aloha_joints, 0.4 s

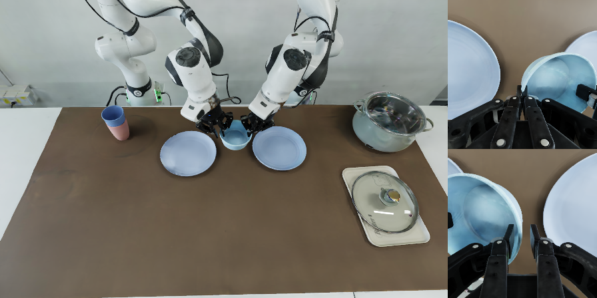R joints 18 1 19 -123 15 133 25, 430 -16 145, -2 25 -97, 7 -96 -25, 22. L joints -5 -8 -30 -130 -23 128 -23, 427 98 143, -4 -25 -97, 10 -96 25, 4. Camera 1043 -36 899, -58 4 -81, 3 100 2
[-0.085, -0.132, -0.521, -2.273, -0.394, 2.242, -0.396, 0.04, 0.314, 0.014, 0.332, -2.154, 0.261, 2.316, 0.439, 0.25]

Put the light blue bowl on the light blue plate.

[-0.086, -0.138, -0.528, -2.279, -0.396, 2.244, -0.390, 0.00, 0.308, -0.022, 0.327, -2.142, 0.268, 2.268, 0.435, 0.25]
